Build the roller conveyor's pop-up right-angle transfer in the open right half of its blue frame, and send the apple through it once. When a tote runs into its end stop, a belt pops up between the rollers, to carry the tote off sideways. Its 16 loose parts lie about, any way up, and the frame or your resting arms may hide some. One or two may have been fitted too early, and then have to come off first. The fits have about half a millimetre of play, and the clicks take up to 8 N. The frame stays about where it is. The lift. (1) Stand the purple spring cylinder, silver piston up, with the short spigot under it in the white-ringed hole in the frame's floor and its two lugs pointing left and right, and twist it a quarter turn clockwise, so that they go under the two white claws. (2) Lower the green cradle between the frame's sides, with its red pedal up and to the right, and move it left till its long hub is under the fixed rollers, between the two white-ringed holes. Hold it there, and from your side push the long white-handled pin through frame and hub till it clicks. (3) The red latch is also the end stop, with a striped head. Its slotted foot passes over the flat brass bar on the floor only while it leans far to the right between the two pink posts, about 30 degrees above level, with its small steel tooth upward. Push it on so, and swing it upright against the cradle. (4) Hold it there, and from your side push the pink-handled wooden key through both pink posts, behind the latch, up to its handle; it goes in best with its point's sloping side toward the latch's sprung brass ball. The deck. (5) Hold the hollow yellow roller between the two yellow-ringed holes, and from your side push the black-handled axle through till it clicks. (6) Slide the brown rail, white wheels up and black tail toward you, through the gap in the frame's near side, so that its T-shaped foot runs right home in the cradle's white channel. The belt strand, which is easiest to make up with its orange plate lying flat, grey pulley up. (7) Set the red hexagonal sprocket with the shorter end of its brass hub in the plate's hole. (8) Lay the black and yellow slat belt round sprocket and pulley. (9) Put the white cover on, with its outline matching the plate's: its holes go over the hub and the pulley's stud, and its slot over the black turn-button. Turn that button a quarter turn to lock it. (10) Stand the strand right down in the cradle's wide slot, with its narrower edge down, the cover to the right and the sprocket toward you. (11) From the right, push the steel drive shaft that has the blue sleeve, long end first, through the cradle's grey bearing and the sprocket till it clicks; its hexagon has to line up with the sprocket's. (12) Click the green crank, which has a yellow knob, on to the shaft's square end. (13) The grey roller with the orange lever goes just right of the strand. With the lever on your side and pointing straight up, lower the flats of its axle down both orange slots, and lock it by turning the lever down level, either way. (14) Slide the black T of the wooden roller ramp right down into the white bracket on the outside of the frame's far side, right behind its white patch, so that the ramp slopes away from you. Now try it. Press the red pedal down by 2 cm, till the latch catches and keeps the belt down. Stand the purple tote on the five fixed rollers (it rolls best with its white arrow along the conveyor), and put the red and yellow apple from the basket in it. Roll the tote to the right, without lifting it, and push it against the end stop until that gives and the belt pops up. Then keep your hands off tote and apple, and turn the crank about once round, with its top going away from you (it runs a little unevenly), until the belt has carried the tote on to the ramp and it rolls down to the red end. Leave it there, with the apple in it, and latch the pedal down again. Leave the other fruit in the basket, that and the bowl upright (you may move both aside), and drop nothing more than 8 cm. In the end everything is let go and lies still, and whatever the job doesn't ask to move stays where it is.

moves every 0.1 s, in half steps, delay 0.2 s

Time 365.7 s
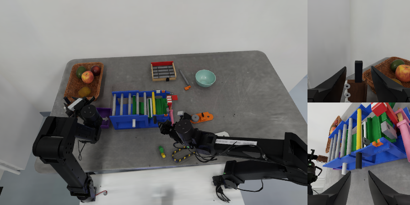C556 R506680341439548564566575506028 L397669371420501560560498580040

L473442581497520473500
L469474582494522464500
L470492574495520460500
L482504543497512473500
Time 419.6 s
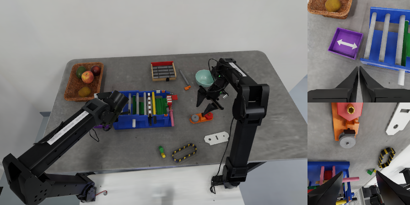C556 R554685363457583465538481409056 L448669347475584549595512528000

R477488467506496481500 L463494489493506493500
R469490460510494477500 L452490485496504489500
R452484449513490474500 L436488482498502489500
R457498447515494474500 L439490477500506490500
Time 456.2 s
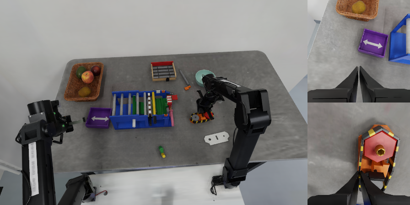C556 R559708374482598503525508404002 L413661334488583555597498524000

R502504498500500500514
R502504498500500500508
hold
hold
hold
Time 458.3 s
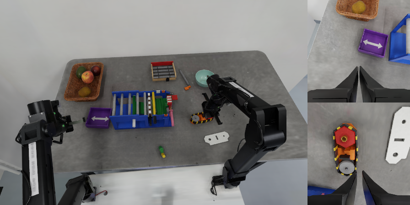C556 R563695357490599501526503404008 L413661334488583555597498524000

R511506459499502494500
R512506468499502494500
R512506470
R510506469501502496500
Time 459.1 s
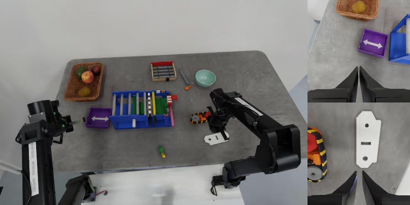C556 R568697341497600498526499404008 L413661334488583555597498524000

R506502489500502498500
R506502489
R504504487499502496500
R503502492
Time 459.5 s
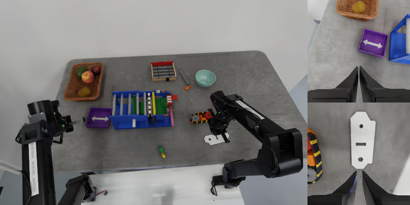C556 R569698338498600498526499403008 L413661334488583555597498524000

hold
hold
hold
R500516500502502500540
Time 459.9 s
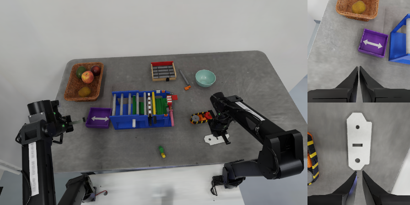C556 R570698337500600498526498403008 L413661334488583555597498524000

R500532500502502502540
R500542502502502502540
R499540506503502505536
R497526506503502505524
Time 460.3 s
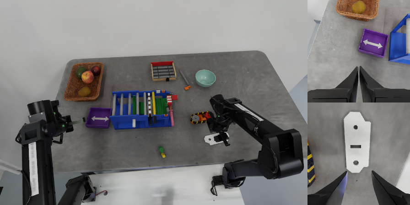C556 R570702336500600497525497403047 L413661334488583555597498524000

R495510507502502502510
R495502505
R495500503
R497498504
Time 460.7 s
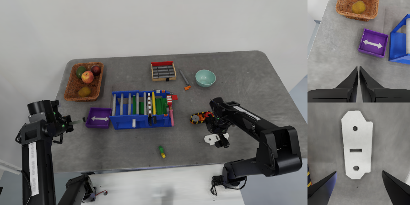C556 R570707336499600498524498403076 L413661334488583555597498524000

R497508504
R497516504
R498522502
R498520500
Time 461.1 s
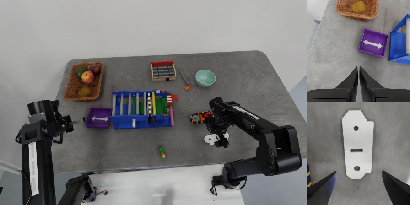C556 R570707337499600498524498403077 L413661334488583555597498524000

R498518500
R498516500
R498516500
R498518500
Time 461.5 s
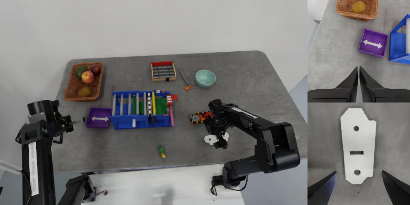C556 R570711337499600498524498403077 L413661334488583555597498524000

R498512500
R498506500
hold
hold
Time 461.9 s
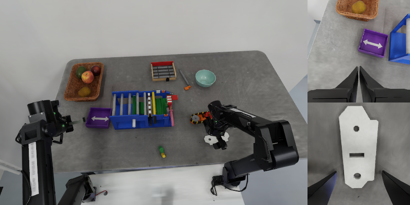C556 R570713337499600498524499403077 L413661334488583555597498524000

hold
hold
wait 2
R498500500500500502460
R500500500500500500460
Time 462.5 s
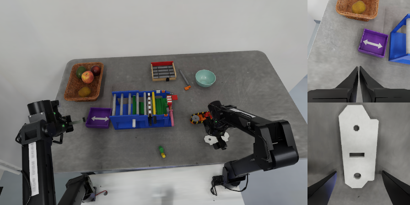C556 R570713337499600498524499403077 L413661334488583555597498524000

R500500500500500500460
R500500500500500500460
R500500500500500500460
R500500500500500500460
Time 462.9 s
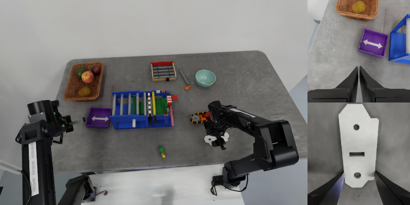C556 R570713337498600498524499403052 L413661334488583555597498524000

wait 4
R500476500
R500450500
R501446504502486500490
R503460507500472500490
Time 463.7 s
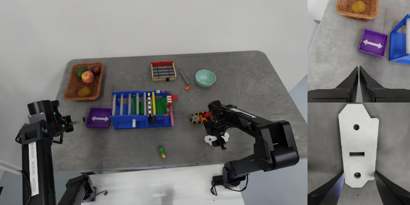C556 R570711336498600498524498403052 L413661334488583555597498524000

R502472511500460500490
R501476514500456500490
R501478514500452500490
R501478514500452498490
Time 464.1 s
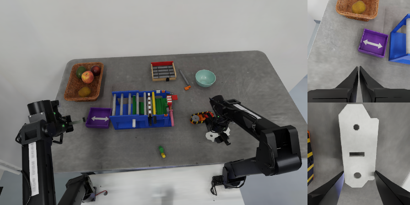C556 R570704338498600498539499408052 L413661334488583555597498524000

R501478516502452500490
R503478517502452498490
R503478517502450498490
R503478517502452498490
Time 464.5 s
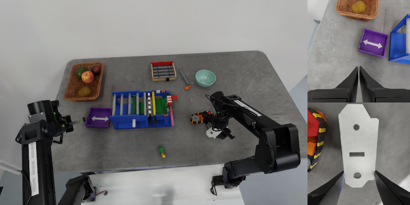C556 R570701340498600498563499423052 L413661334488583555597498524000

R505478517502452498490
R505480517502452498490
R505480517502450498490
R505480517502450498490
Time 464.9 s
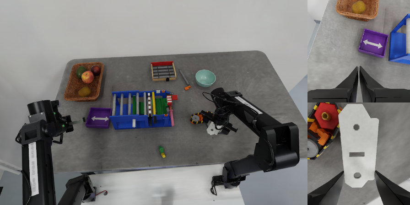C556 R571697343499600498583500444052 L413661334488583555597498524000

R505480517502452498490
R503480517502452498490
R503482517502452498490
R503482517502452498490
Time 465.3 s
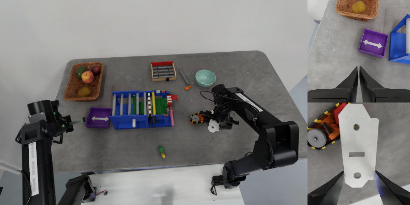C556 R571695345499600498594500467052 L413661334488583555597498524000

R503484519502452500490
R503486519502450500490
R501488518502450500490
R501488518502450500490
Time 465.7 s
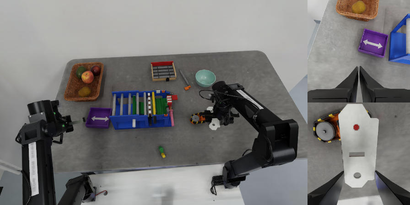C556 R572692347500600498600500498052 L413661334488583555597498524000

R501490518502452500490
R501492518502452500490
R501494518502452500490
R501496518504452501490
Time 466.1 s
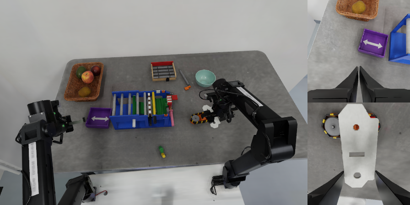C556 R573691349500600498596500527052 L413661334488583555597498524000

R500498520504450501490
R498498522504450501490
R498498522504452501490
R498500522504452501490
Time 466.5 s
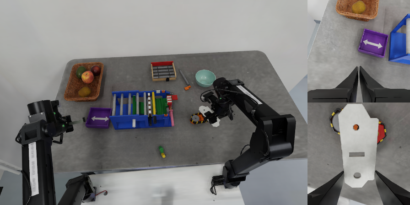C556 R574691351501600498585500553052 L413661334488583555597498524000

R498502522504452501490
R498504522504450503490
R498504522504450503490
R496504524504452503490
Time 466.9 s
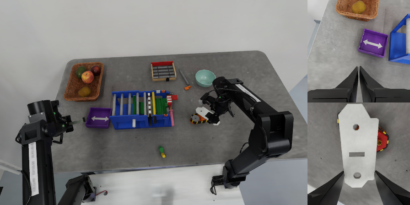C556 R575693354502600499566500575052 L413661334488583555597498524000

R496504522504452503490
R496506522504452503490
R496508522504450503490
R496508522504450503490
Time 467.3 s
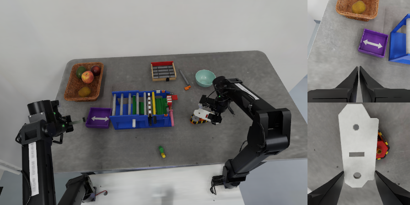C556 R575694357502600499542499591052 L413661334488583555597498524000

R496508520502452502490
R494508519502452502490
R495502515504468503490
R495502515504468503490
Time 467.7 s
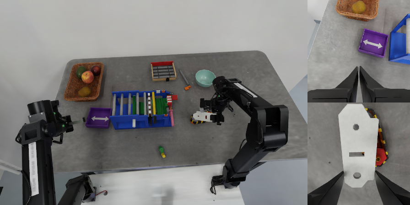C556 R576697359502600500514500599052 L413661334488583555597498524000

R497504516502464502490
R496504511502470502490
R496504513502468502490
R495506515502462502490
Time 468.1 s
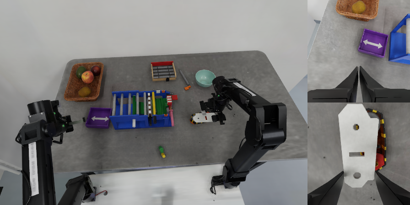C556 R576698361502600500494500600052 L413661334488583555597498524000

R496506511502470502490
R496500509504484503490
R495498505502494502490
R495498503
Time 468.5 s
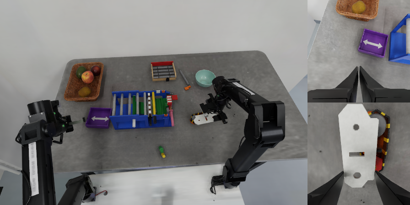C556 R576700363502600501477499597052 L413661334488583555597498524000

R496498501
R496498501
R496498501
R494498501
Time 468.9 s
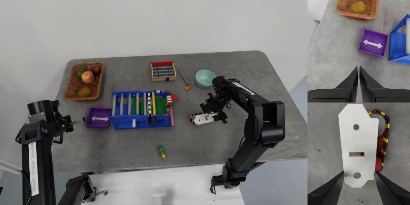C556 R576700363502600502475499597052 L413661334488583555597498524000

R496498501
hold
hold
hold
